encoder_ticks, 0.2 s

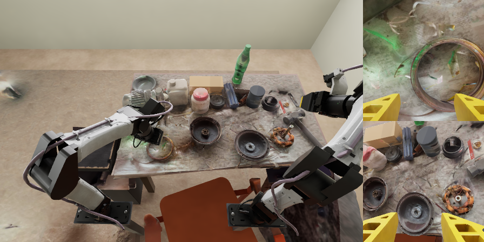R joints -44 89 102 -82 -38 -32, 298 -437 308, 63 24 -74, 1 -95 -30, 41. L joints -35 89 62 -48 -9 -18, 281 125 103, 30 -2 -95, -27 -96 -6, 49. Camera -128 -23 835, 56 2 -83, 2 -100 -1
1544,3066,3205,1119,1621,1689,41,1646,3065,2757,1503,1947,1845,49

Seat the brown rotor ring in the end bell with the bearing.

1544,3083,3184,1116,1623,1694,42,1650,3050,2757,1497,1937,1852,49
